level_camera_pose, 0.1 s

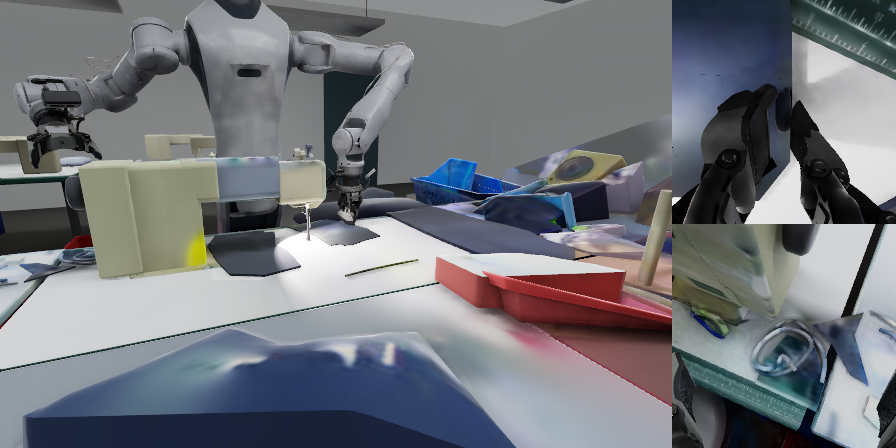R -615 78 819, 57 59 -57, -71 2 -70, 121. L 46 291 1079, -1 100 1, 68 0 73, 8. Camera 308, 0 27 96, 100 0 0
R346519455557559443429502430121 L511573520499600501568500573008

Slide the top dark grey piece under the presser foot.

L510573518500600501577500564000
